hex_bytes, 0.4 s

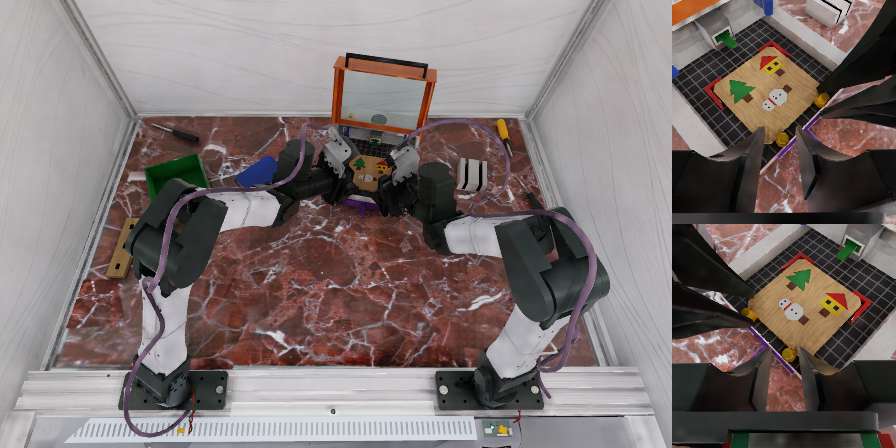R 112 768 543, -54 37 76, 82 3 57, 29. L 43 760 563, 78 33 53, 56 1 -83, 31. Camera 857, 1 86 51, 100 -1 0

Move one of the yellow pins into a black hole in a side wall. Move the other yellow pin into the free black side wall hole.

8007FE7FD81880C807AA58097FD800800800800AA4
